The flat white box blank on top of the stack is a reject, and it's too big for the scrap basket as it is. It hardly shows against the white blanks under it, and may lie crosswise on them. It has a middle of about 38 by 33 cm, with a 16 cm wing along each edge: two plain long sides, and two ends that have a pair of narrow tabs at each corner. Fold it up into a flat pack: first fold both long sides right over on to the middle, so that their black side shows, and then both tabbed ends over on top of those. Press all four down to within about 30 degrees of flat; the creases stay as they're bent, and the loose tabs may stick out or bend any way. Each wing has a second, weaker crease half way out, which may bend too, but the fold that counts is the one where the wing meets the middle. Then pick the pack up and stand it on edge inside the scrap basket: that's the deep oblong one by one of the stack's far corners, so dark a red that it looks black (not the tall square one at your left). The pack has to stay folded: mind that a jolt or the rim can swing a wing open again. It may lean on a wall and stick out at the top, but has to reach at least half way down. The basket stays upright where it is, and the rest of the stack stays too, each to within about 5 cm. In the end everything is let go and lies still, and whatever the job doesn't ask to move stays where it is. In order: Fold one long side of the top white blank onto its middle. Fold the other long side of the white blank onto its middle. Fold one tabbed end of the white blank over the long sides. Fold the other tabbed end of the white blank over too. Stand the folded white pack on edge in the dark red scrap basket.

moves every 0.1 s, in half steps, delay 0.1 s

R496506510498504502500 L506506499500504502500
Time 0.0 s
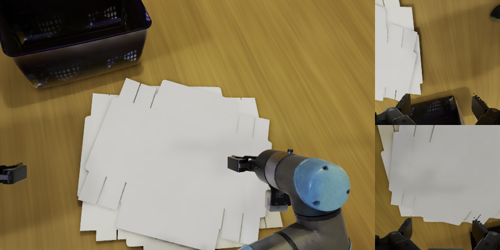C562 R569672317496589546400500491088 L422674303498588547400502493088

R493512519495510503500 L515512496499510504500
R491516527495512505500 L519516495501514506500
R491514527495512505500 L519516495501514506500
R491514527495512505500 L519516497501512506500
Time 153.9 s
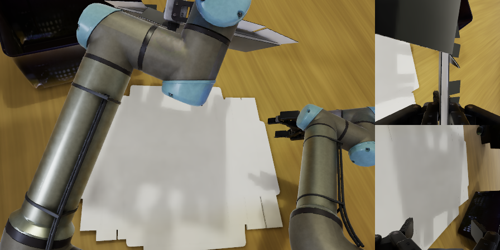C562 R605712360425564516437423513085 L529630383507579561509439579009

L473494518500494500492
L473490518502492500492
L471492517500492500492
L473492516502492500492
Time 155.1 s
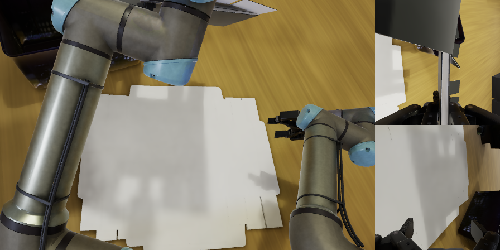C562 R605712360425564516437423513085 L514624392499576565499435576009

L473498518500492500492
L471500515500494500492
L469500515500494500492
L469500515500494500492
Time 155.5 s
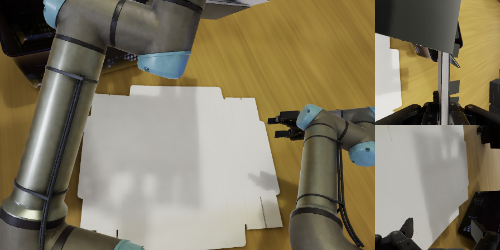C562 R605712360425564516437423513085 L508624395496576565496435576009

L469496515502492500492
L469500515500492500492
L476502512500494500492
L474502512500494500492
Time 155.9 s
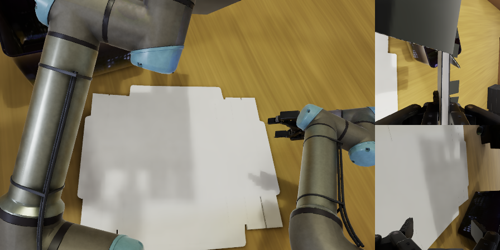C562 R605712360425564516437423513085 L503622397494576565492435575009

L474506512500494500492
L467504513500492500492
L469504513500494500492
L467506513500494500492
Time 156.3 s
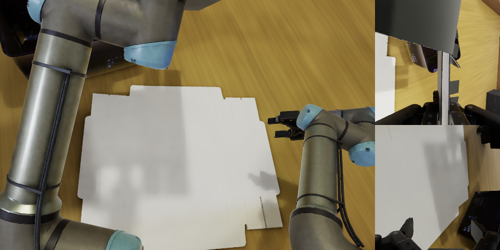C562 R605712360425564516437423513085 L498623399491575565490434575009

L467506513500494500492
L476504510500494500492
L476500508500494500492
L474504510500494500492
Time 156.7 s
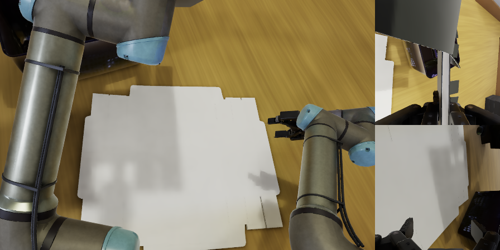C562 R605712360425564516437423513085 L493623401489575565487434574009

L467508513498492500492
L467506513500492500492
L468506511500492500492
L468506511500494500492
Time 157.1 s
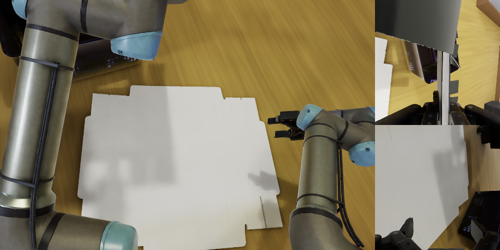C562 R605712360425564516437423513085 L488624403486575564484434574009

L476500508
L476500508500496500492
L474508510498494500492
L468508511498492500492
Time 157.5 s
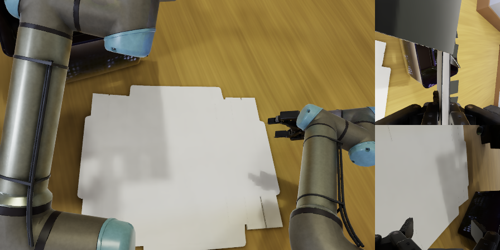C562 R605712360425564516437423513085 L483625404484575564481434573009

L467508513500492500492
L467506513500494500492
L467506513500494500492
L476502508
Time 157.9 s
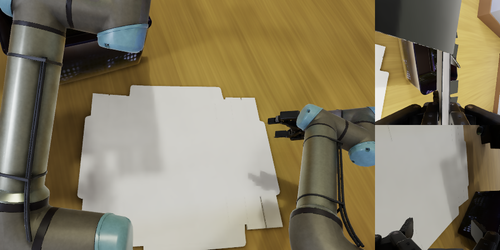C562 R605712360425564516437423513085 L477625406481575563478434572009

L478508508500494500492
L474506510500492500492
L467508513500492500492
L467508513498494500492
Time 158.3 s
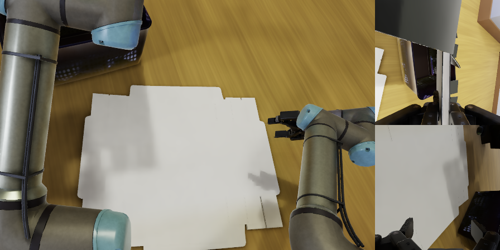C562 R605712360425564516437423513085 L473626407479575562476434571009

L470506511500494500492
L472506511500494500492
L474506510500494500492
L485502506
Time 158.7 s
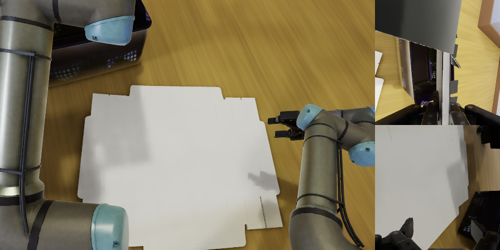C562 R605712360425564516437423513085 L467627409476575561473434570009

L487506506
L485504506500496500492
L481506507
L485504508
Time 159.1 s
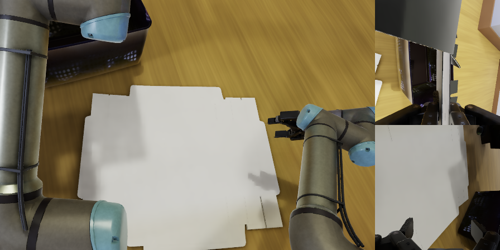C562 R605712360425564516437423513085 L465627410475575561472434570009

L485504508498496500492
L487504506
L487506506
L489506504
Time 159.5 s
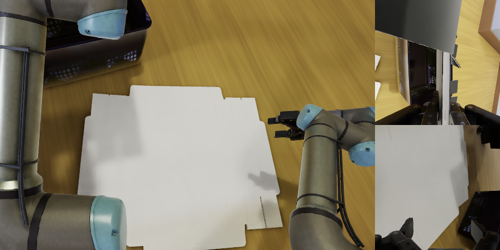C562 R605712360425564516437423513085 L462628411474576560470435570009

L491500505502498500492
L491502505
L491502503
L492498501500498500492
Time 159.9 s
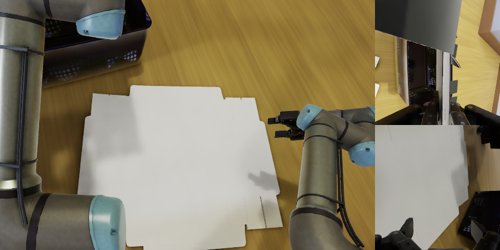C562 R605712360425564516437423513085 L461628412473575560469434569009

L494498501
L494500501
L493504503
L493504503498498500492
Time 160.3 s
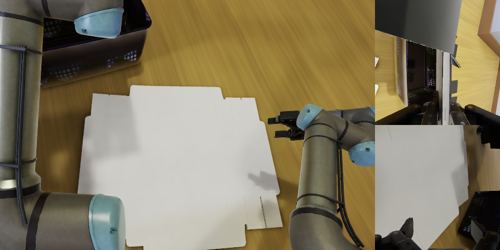C562 R605712360425564516437423513085 L459628412473575560469434569009

L493500503
L493504503
L493504503
L493504503500498500492
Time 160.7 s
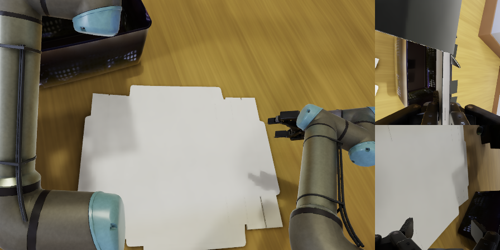C562 R605712360425564516437423513085 L458628412472576559468435569009

L493502503
L493504503
L495504503
L497504504
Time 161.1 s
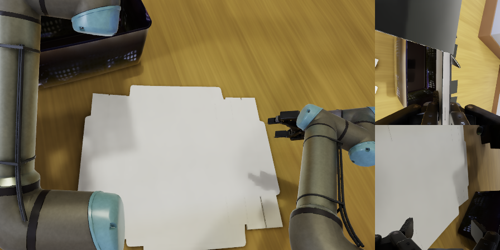C562 R605712360425564516437423513085 L458628412472576559468435568009

hold
hold
hold
hold
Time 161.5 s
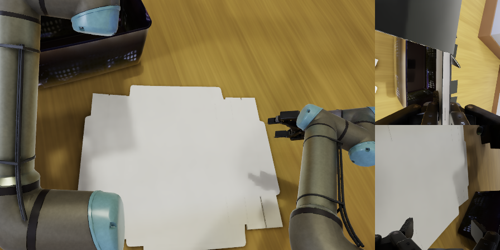C562 R605712360425564516437423513085 L457628413472576559468435568009

hold
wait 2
L497510506
L496522510498500498492
L494530513496500497492
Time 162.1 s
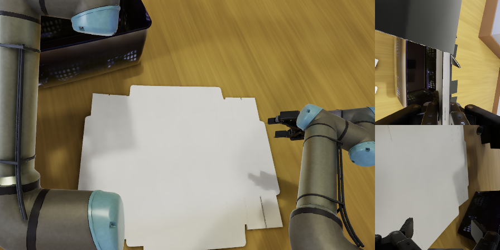C562 R605712360425564516437423513085 L457631414472576559468435569009

L494526511
L494530513496500499492
L496528513496500497492
L496522511
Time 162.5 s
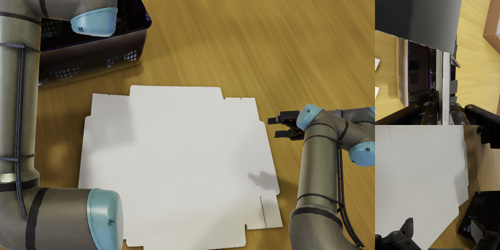C562 R605712360425564516437423513085 L456635416473578557467437570009

L494528513496498497492
L494528513496500499492
L494526513496500497492
L496530513496500497492
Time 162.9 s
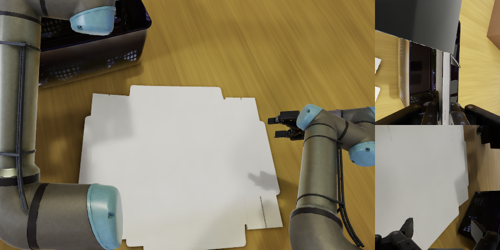C562 R605712360425564516437423513085 L455640418474579555466439571009

L496530513496500497492
L496530513496500499492
L494528511496500499492
L494532513496500499492
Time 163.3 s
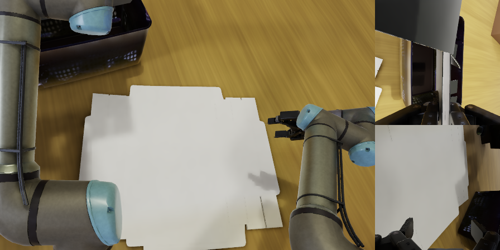C562 R605712360425564516437423513085 L454646421475581553465441573009

L494532513496500497492
L496532513496500497492
L496528513496500497492
L494528511
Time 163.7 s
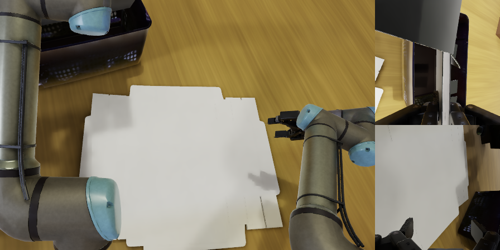C562 R605712360425564516437423513085 L453651423476583551464444575009

L494528511496500499492
L494530511
L496526511496500497492
L494532511
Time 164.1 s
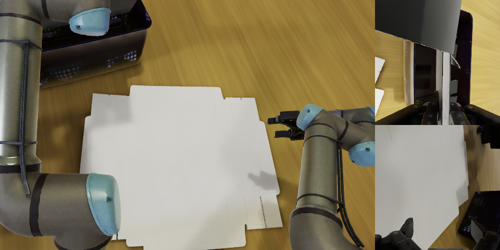C562 R605712360425564516437423513085 L452656425476584549464445576009

L496524510
L496526510498500500492
L496522510498500500492
L494528511496500499492
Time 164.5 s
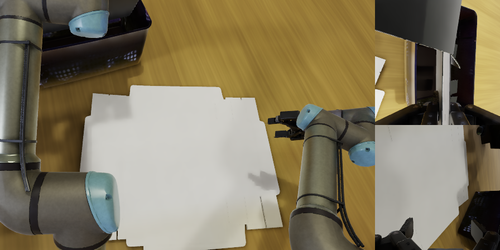C562 R605712360425564516437423513085 L451661427477585548464447577009

L494532511
L494532511496500497492
L496526510
L496524510
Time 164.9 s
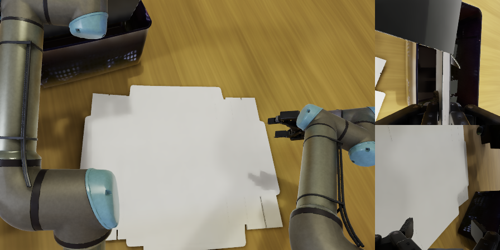C562 R605712360425564516437423513085 L450667429478586546463449578009

L496526510498500500492
L494532511496500499492
L494530511
L494530511496500497492
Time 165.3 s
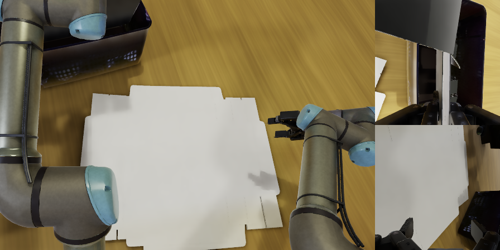C562 R605712360425564516437423513085 L449672431479587545463451579009

L496524510
L496526510
L496526510498500500492
L496530511496500499492
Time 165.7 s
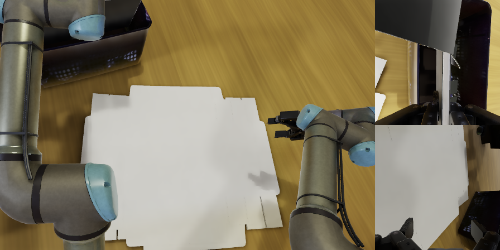C562 R605712360425564516437423513085 L449676432480588544462452579009

L494530511
L494528509496500497492
L494528509
L496530510
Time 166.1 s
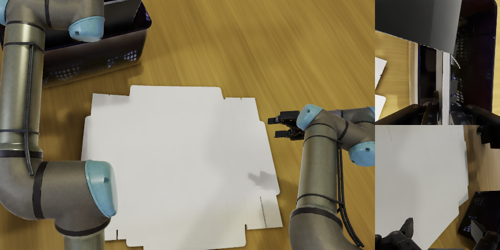C562 R605712360425564516437423513085 L447682434481589542462454580009

L496532511498500500492
L496532511
L497520508496500499492
L497520506
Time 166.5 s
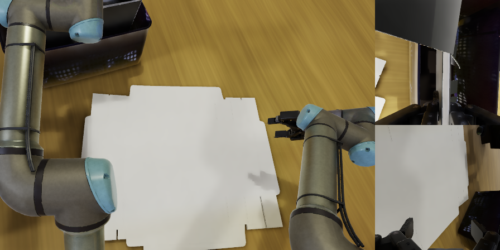C562 R605712360425564516437423513085 L447687436481589540462455581009

L495524507496500499492
L494532511
L496530511496500497492
L496530510
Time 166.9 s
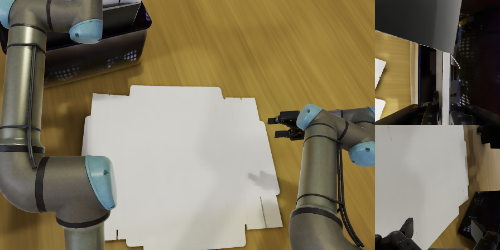C562 R605712360425564516437423513085 L446692438481590539461457582009

L496530510
L496528510498500500492
L496524510
L497516504
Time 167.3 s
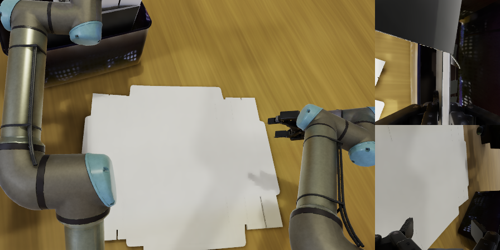C562 R605712360425564516437423513085 L445697439482591537461459582009

L497514504498500498492
L497514504
L497516506
L497516506
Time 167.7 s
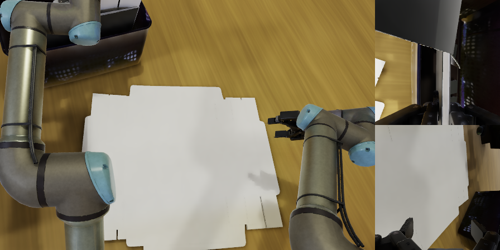C562 R605712360425564516437423513085 L445699440483592537461460583009

L499514506
L499516504498500500492
L499512504
L500514502
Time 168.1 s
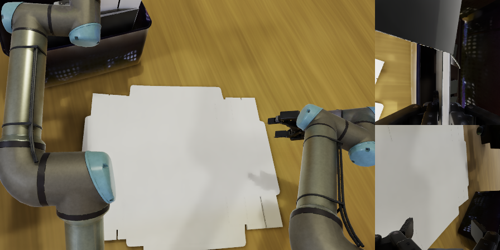C562 R605712360425564516437423513085 L444702441483592536461460583009

L498510502
L500510502
L500502502
L500502502
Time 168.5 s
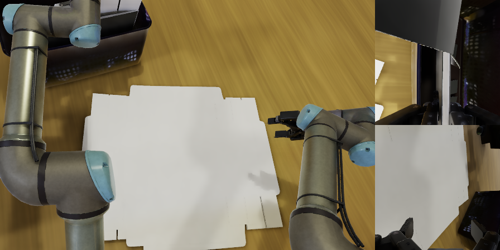C562 R605712360425564516437423513085 L444704441483592536461461583009

L500506502498500500492
L500504502
L500506502
L500506500
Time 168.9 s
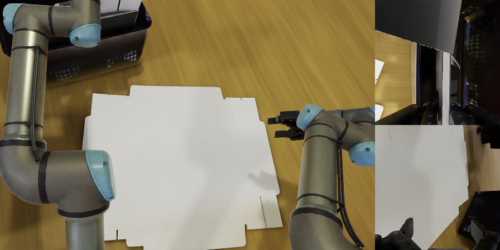C562 R605712360425564516437423513085 L444705441483592535460461583009

L500506502
L500506502
L500502502
L500504502
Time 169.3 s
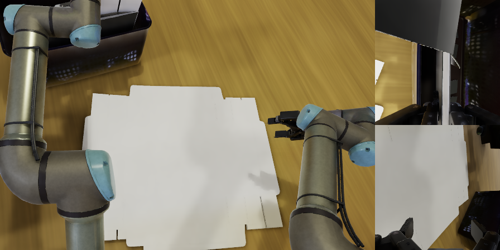C562 R605712360425564516437423513085 L444706442483592535460461583009

L498506502
L498506502
L500508502
L500508502
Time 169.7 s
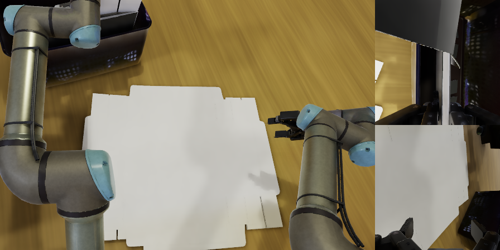C562 R605712360425564516437423513085 L444706442483592535460461583009

L500506502
hold
hold
hold
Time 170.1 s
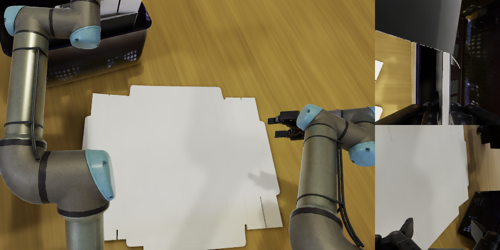C562 R605712360425564516437423513085 L444707442483592535460461583009

hold
L500502500
L500504500
L500506500
L500502500498500500492
L500502500
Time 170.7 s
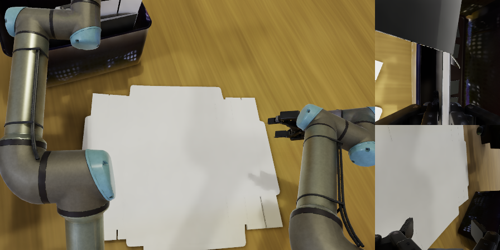C562 R605712360425564516437423513085 L444708442483592535460462583009

hold
L500506500
L500506500
L500508500
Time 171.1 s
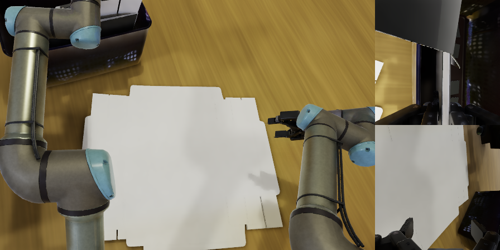C562 R605712360425564516437423513085 L444709442484593534460462584009

L500506500
L500500502
L500502500
L500504500
L500506500
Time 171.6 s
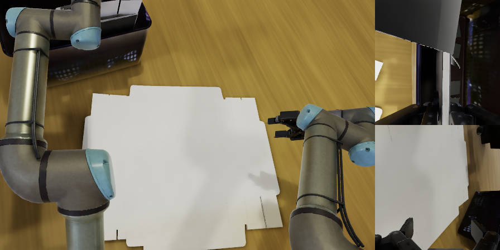C562 R605712360425564516437423513085 L444710443484592534460462584009

L500500500
hold
hold
hold
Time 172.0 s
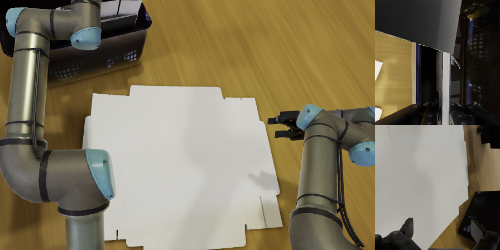C562 R605712360425564516437423513085 L444710443484593534460462584009

hold
L500500500500500500514
hold
hold
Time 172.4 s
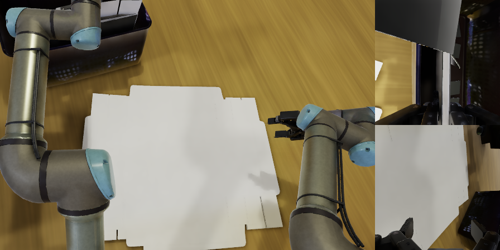C562 R605712360425564516437423513085 L444710443484593534460462584019

L500500500500500500492
L500500500500500500489
L500500500500500500490
hold
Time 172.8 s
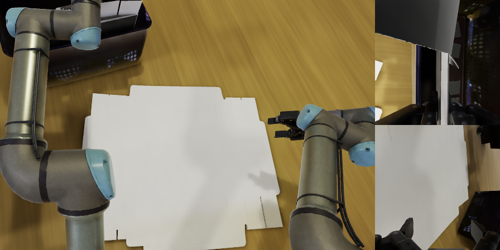C562 R605712360425564516437423513085 L444710443484593534460462584011

hold
hold
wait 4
L500500500500500500511
L500500500500500500511
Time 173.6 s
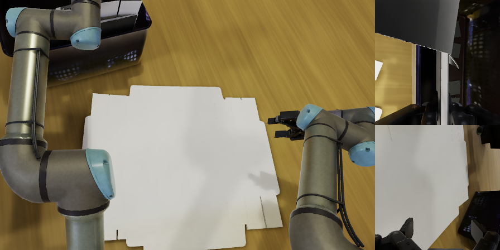C562 R605712360425564516437423513085 L444710443484593534460462584012

L501496496500500500519
L503492494500500500509
L506486491500500500515
L506482489502500500507
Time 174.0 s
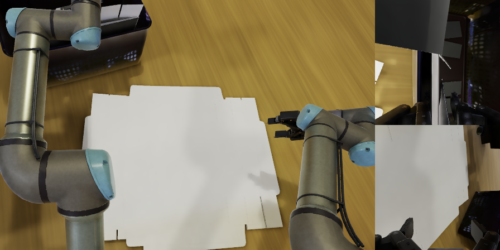C562 R605712360425564516437423513085 L444709442484593534460462584032

L509480481500500500510
L510480479
L512478480500500500507
L512480480
